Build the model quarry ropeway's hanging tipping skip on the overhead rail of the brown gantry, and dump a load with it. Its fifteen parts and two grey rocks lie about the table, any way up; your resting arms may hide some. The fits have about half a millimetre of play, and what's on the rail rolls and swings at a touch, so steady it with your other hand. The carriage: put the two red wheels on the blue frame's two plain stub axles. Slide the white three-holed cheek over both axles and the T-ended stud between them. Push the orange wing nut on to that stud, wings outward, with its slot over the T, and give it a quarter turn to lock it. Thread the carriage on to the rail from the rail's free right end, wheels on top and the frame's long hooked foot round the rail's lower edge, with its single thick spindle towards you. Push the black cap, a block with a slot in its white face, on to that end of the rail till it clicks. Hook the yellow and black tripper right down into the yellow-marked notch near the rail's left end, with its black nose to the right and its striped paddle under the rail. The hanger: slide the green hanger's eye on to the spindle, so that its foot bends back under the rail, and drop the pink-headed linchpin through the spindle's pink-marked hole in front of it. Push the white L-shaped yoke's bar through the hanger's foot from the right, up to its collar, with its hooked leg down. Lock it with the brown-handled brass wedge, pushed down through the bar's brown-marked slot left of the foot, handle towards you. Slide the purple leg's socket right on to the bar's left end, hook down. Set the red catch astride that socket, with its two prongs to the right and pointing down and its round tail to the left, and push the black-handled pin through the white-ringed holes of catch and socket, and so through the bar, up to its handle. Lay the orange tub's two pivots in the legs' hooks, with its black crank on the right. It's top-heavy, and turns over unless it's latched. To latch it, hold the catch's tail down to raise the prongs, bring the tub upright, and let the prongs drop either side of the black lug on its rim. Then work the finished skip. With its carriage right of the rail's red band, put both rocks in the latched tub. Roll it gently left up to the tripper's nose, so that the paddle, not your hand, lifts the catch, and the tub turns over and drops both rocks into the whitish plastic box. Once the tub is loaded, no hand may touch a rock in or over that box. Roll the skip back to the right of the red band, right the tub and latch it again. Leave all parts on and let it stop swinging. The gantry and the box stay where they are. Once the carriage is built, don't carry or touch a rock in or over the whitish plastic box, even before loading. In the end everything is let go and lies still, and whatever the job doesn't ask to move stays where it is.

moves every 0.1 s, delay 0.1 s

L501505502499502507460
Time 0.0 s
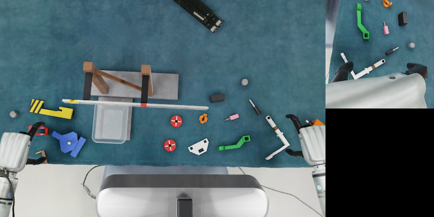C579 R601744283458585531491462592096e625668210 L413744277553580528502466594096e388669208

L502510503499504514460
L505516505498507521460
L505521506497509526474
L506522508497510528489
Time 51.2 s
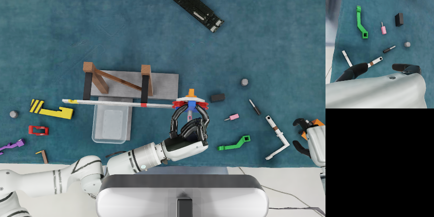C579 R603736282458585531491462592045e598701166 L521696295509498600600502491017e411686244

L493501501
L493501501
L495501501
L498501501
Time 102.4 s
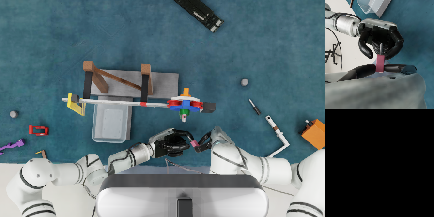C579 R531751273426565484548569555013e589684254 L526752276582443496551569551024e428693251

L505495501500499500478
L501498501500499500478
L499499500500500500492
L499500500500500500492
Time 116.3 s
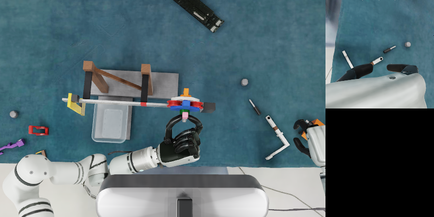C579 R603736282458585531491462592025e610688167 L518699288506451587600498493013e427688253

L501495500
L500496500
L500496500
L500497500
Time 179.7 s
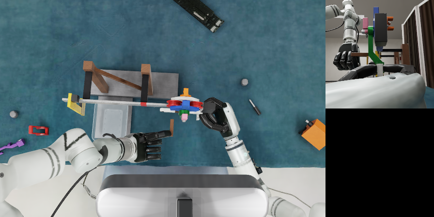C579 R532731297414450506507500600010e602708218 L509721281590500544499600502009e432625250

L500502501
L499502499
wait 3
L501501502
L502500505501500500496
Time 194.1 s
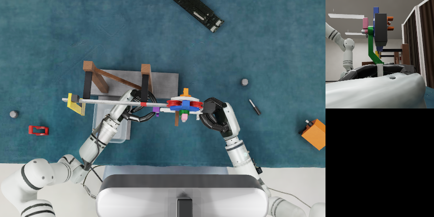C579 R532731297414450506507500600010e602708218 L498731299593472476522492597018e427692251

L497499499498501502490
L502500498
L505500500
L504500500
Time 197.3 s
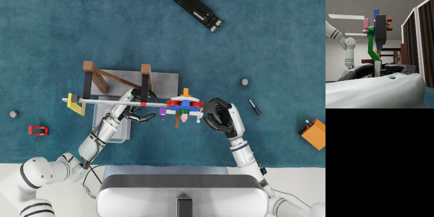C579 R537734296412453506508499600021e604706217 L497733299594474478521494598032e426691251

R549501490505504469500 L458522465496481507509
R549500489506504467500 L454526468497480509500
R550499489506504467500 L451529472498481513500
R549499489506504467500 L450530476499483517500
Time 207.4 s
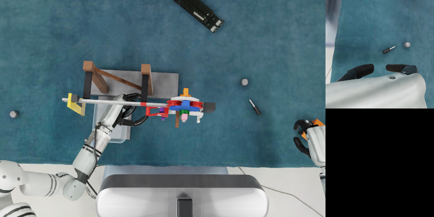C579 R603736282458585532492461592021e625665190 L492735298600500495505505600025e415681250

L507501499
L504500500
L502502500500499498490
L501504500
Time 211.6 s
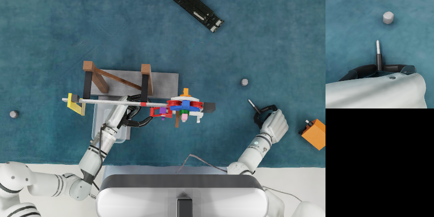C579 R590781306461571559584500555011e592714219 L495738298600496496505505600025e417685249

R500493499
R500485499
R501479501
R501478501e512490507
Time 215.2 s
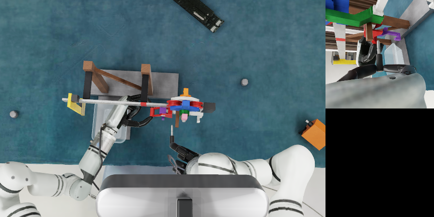C579 R509733274436531571534594490011e573689257 L495738298600496496505505600025e417685249

R485494512501507502494
R493498515e502486505
R499499512e506487505
R500499505
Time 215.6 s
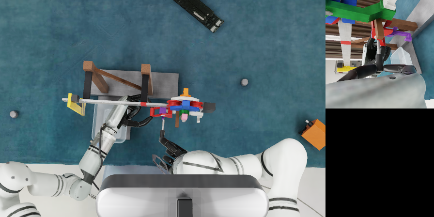C579 R504730278441528576530595488011e568684260 L495738298600496496505505600025e417685249

hold
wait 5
R500500499500498500494
hold
R500500500499498500494e506492502
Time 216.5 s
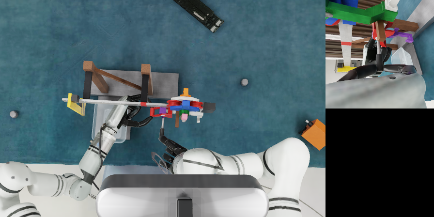C579 R503730278440528575531595489011e569682260 L495738298600496496505505600025e417685249

R500500502e506491502
R501500506
R500500506
R501500506
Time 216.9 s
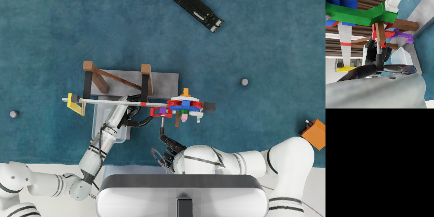C579 R503730279439529574531594488011e570680261 L495738298600496496505505600025e417685249

R501500507
R501500507
R500500505
R500500502
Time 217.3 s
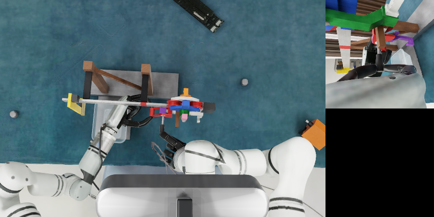C579 R504731281439529574531594488011e571680261 L495738298600496496504505600025e417685249

hold
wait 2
R500500503
R501500506
R501500507
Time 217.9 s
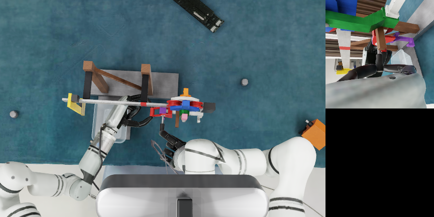C579 R504731282439529574531594488011e571680261 L495738298600496496504505600025e417685249

R501500507
R501500507
R501500508
R501500508
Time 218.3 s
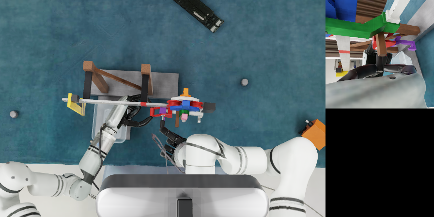C579 R504731285439529574531594488011e572679261 L495738298600496496504505600025e417685249

R501499508501500500494
R501499508
R501500508
R501500505
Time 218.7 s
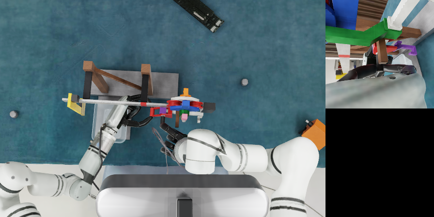C579 R504731288439529574531594489011e572679261 L495738298600496496505505600025e417685249

R501500502
hold
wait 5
R500499501500500500523
R500499501500500500523
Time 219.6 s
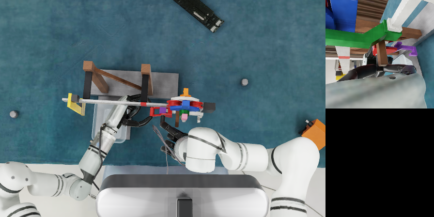C579 R504731288438529573531594489011e572679261 L495738298600496496504505600025e417685249

R500500501500500500513
R499501498500499500505
R499500498
R499500498
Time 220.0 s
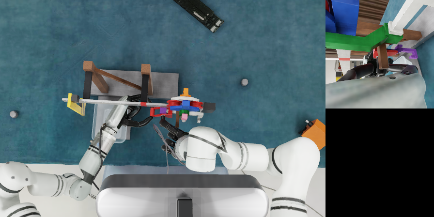C579 R504731289439528574531594490022e573679261 L495737298600496495505504600025e417685249

hold
R507497490499500501500
R516494481
R533498479494507506540
R545504480488514511540
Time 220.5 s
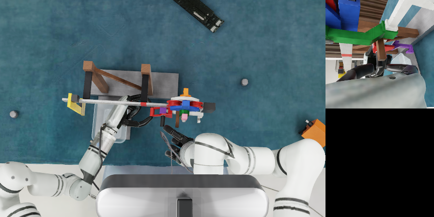C579 R509730283439529574528595486032e578680258 L495738298600496496505504600025e417685249

R553509485485520514540
R555511488485524515536
R555513492487527514522
R554514495489528514509
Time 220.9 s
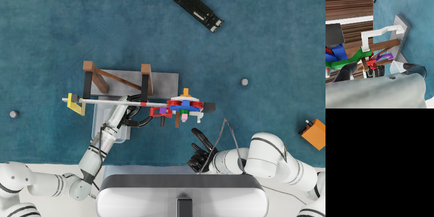C579 R530734277456535583502593462086e599690243 L495738298600496496505504600025e417685249

R553514498490530514500
R554515499491532514500
R553516501492533514500
R553517503493534514500
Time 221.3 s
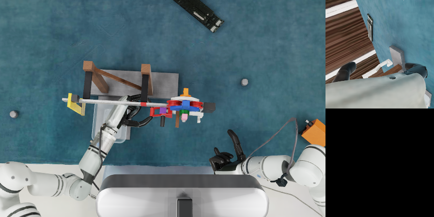C579 R551740276486541590466584457089e611698217 L495738298600496496505504600025e417685249

R551517505494534515500
R552518505494534515500
R552517504495534516500e491508460
R552517504495534516500e490507467
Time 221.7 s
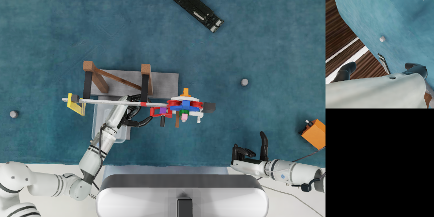C579 R572747278519550585433570475089e609704197 L495738298600496496505504600025e417685249

R553517504495534516500
R553517503495534516500
R554517502495534516500
R554516501495533516500
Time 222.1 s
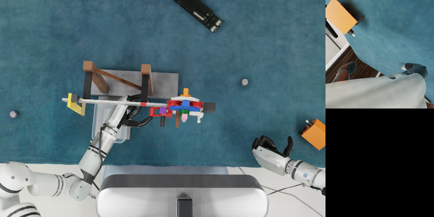C579 R594753279543563565414551508090e605706188 L495738298600496496505504600025e417685249

R552514499495531515500
R549513498495528514500
R541511498496523512500
R535509498497520510500
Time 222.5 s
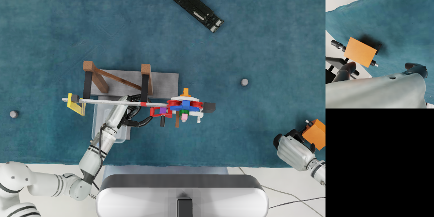C579 R614759279551577539416534541090e604707186 L495738298600496496505504600025e417685249

R527506498497515507500
R521504498498511505500
R511501500499505502500
R504500500
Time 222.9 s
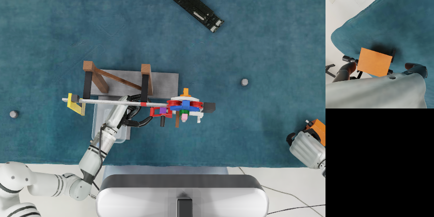C579 R623762278549583527422528556090e604707187 L495738298600496496505504600025e417685249

hold
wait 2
R508502503
R515504505
R517507506
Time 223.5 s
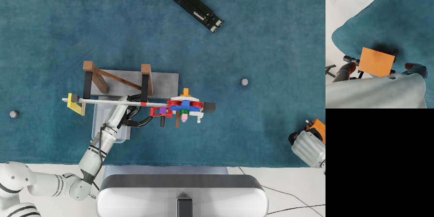C579 R626762279550583527422529556090e605707189 L495738298600496496505504600025e417685249

R515511506
R511514505
R509516504
R506513503
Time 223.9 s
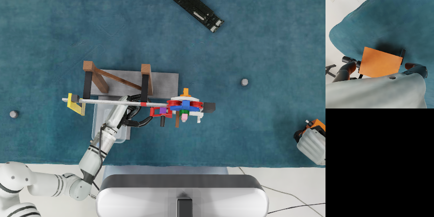C579 R631767281550582527422529556090e608705195 L495738298600496496505504600025e417685249

R504509503
R502504502500500501469
R501501501500500501469
R500499500500500500487
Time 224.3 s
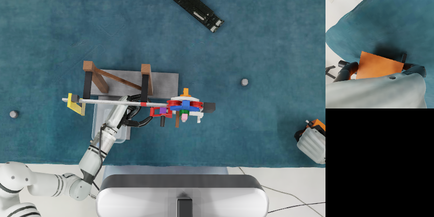C579 R633771282549583526422528556080e609705199 L495738298600496496505504600025e417685249

R500499500500500500488
R500499500501500500488
R500492500
R500484500
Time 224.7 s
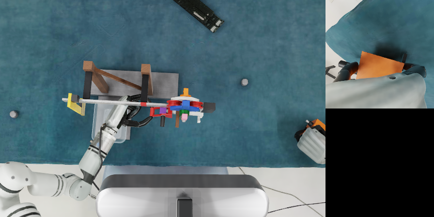C579 R633770281549583526422528556081e609704198 L495738298600496496505504600025e417685249

R500479501
R501479500
R501487500
R501495500
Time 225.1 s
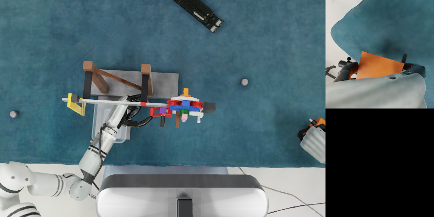C579 R633763282549583526422528557081e610703196 L495738298600496496505504600025e417685249

hold
hold
R493492508499497498490
R486486515498495497490
R474478525496491494490
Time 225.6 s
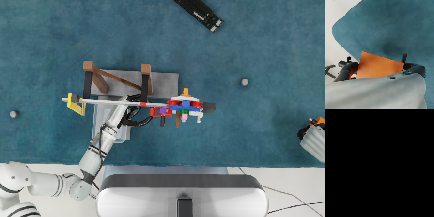C579 R631761283549583526422529555081e610703196 L495738298600496496505504600025e417685249

R465474528495489493490
R454473528495486493490
R448477523492487494490
R441484514492488495490
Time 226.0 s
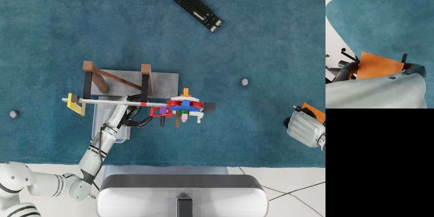C579 R615752293551582525417539540081e613700203 L495738298600496496505504600025e417685249

R439490507493489496490
R438499496493491499490
R437502491494492501490
R437508484495493503490
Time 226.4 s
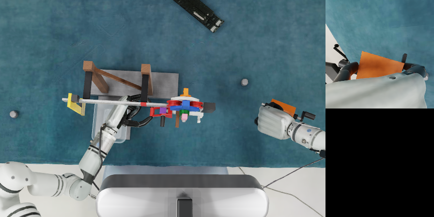C579 R591749294550584521414544526081e613699210 L495738298600496496505504600025e417685249

R438510482497494504490
R440512479499496505490
R441513478500496505490
R440513476502496506490
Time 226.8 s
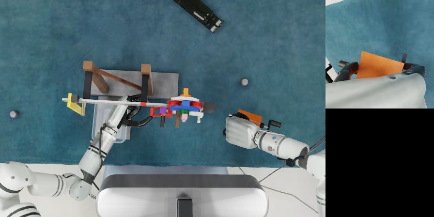C579 R566753286544588520410540518081e606706209 L495738298600496496505505600025e417685249

R440512475505497506490
R440510476509497506490
R439507478511497505490e475515463
R439500484516495504490e480508464
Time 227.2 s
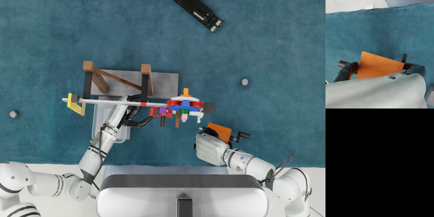C579 R543759277537588530407533517081e595715198 L495738298600496496505505600025e417685249

R442494490522491501490
R452485499523490499490
R460479507523488498490e503498499
R475480516519490497490e517495519
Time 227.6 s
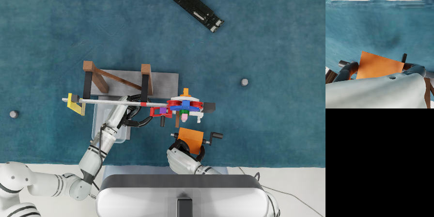C579 R522756275531574559405529514081e588718187 L495738298600496496505505600025e417685249

R485485519514491495490
R495491521508495497490
R499496520503498499490e513495528
R502499512e511495519
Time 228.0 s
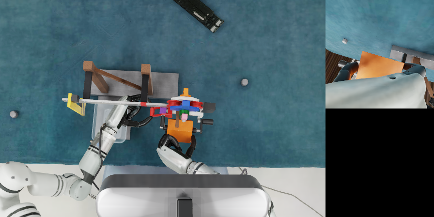C579 R517751282528563573405531509080e593716195 L495738298600496496505505600025e417685249

R501498505
hold
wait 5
R500499500499500500490
R501499500498499501490
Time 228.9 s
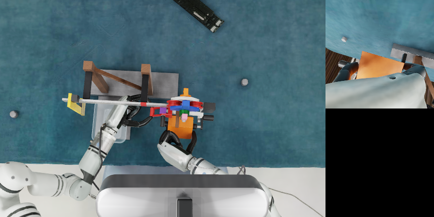C579 R517750284528562573406532509080e596715199 L495738298600496496505505600025e417685249

Re511493511
R502500500498500500490
R501501503
R501500508
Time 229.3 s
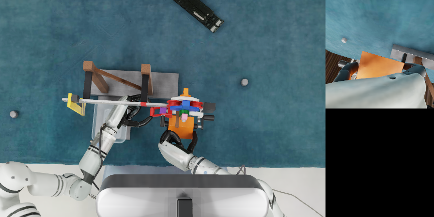C579 R518750284527563572405531508080e598714202 L495738298600496496505505600025e417685249

R502500511e509492519
R502500512e510491520
R501500512
R501501510
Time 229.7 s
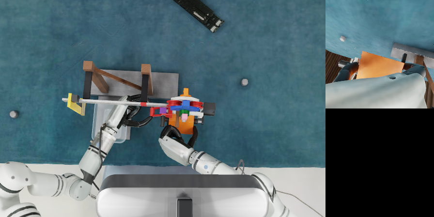C579 R518750288527563572405532508080e600712207 L495738298600496496505505600025e417685249

R501500506
R501503503
R500505501
R500505500e506494507
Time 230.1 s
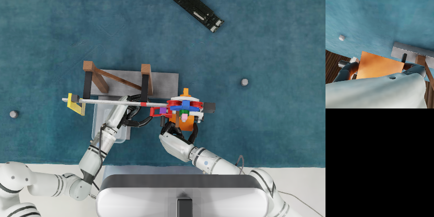C579 R518751290527563573405532508080e600711210 L495738298600496496505505600025e417685249

R500505499e506494507
R500505500
R500505500
hold
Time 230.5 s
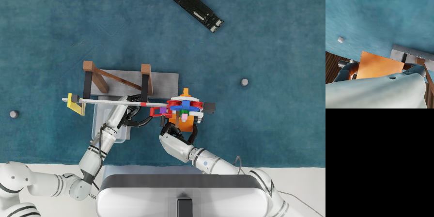C579 R518754290527563572405531508080e601710211 L495738298600496496505505600025e417685249

hold
hold
hold
hold
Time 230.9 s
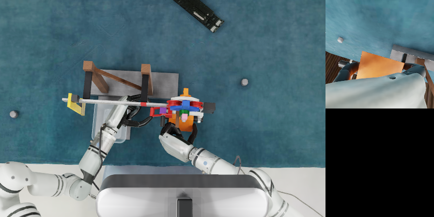C579 R518754290527564572405531508080e601710211 L495738298600496496505505600025e417685249

hold
hold
hold
R501500500500500500522
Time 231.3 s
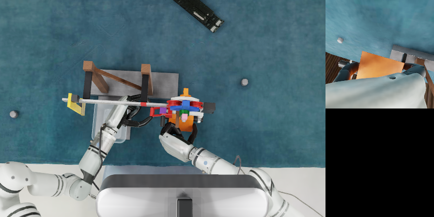C579 R518754290527564572405531508080e602710211 L495738298600496496505505600025e417685249

R501500500500500500522
R500500500500500500510
hold
hold
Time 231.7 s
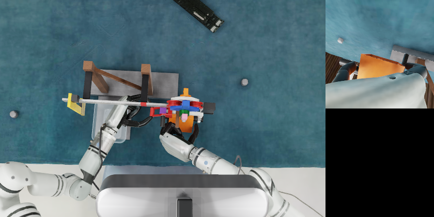C579 R518754290527564572405531508089e602710211 L495738298600496496505505600025e417685249

hold
hold
R497494494
R495489488
R495487488
